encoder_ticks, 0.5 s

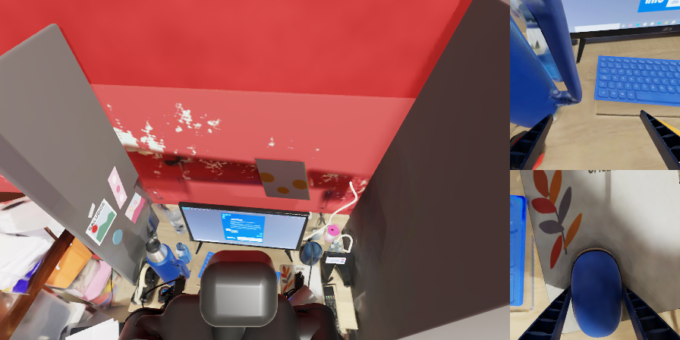R joints 16 -37 27 -131 178 -82 138, 197 -247 20, 28 -10 -95, -19 -98 5, 60. L joints 45 37 -23 -139 -22 26 51, 234 214 114, 80 -13 -59, -16 -99 0, 101. Camera -88 -57 1255, 65 -1 -76, -1 -100 1
2233,1631,2355,553,4073,1117,3621,60,2566,2471,1791,466,1795,2347,2624,101

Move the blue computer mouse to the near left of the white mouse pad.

2234,1632,2355,554,4074,1119,3622,76,2566,2471,1791,466,1795,2347,2624,101
